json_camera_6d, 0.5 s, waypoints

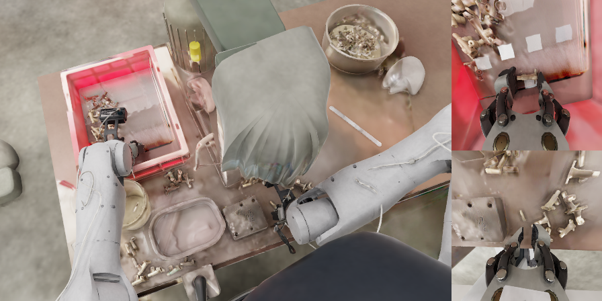R 162 165 905, -10 8 99, 95 -30 12, 16. L -284 -11 966, -6 -14 99, 99 -10 4, 42. Camera 937, 0 -38 -92
{"right": {"position": [0.162, 0.165, 0.905], "rotation": [-0.307, -0.951, 0.044, 0.946, -0.300, 0.123], "gripper": 0.016}, "left": {"position": [-0.284, -0.011, 0.966], "rotation": [-0.096, -0.984, -0.150, 0.994, -0.104, 0.044], "gripper": 0.042}}

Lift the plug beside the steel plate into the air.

{"right": {"position": [0.147, 0.162, 0.919], "rotation": [-0.272, -0.961, 0.053, 0.958, -0.266, 0.108], "gripper": 0.015}, "left": {"position": [-0.284, -0.011, 0.966], "rotation": [-0.096, -0.984, -0.150, 0.994, -0.104, 0.044], "gripper": 0.000}}
